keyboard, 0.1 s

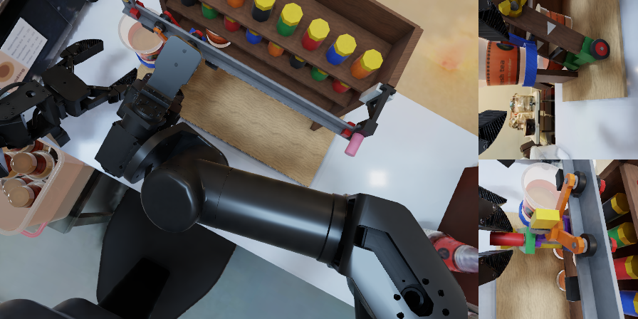R -90 594 191, 4 84 55, 85 26 -46, 23. L -196 653 269, 58 42 69, -77 3 63, 86. Camera 840, 9 99 9, 100 -9 0

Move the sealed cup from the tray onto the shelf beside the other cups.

R> d9 s5 x1 L> d8 f1 s5 x1
